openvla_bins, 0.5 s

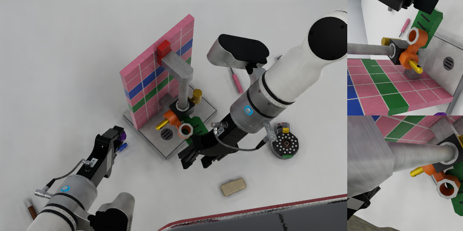R 43 78 725, -48 55 68, 83 4 56, 36. L -106 42 768, 29 -54 79, -12 80 59, 22. Camera 831, 0 -36 -93

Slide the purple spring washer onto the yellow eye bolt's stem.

128 128 128 128 128 128 153 145 138 123 127 182 85 0
